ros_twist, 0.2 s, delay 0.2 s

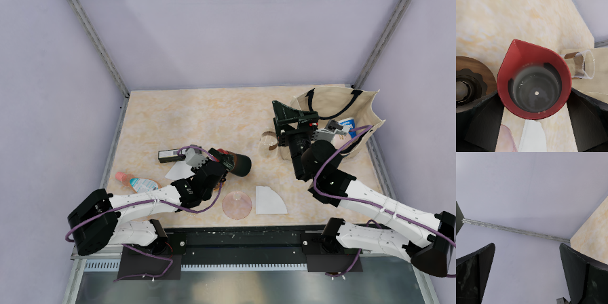R 280 -103 392, 99 10 12, 14 -15 -98, 85. L 265 66 135, 91 -16 -39, 20 -65 73, 75. Camera -172 16 942, 51 4 -86, 0 -100 -4

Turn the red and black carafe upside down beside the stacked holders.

right_twist: {linear: {x: -0.034, y: 0.053, z: -0.135}, angular: {x: -0.21, y: -0.23, z: 0.38}}
right_gripper: {position: 0.086}
left_twist: {linear: {x: 0.023, y: 0.026, z: 0.042}, angular: {x: -0.64, y: -0.12, z: 0.13}}
left_gripper: {position: 0.034}
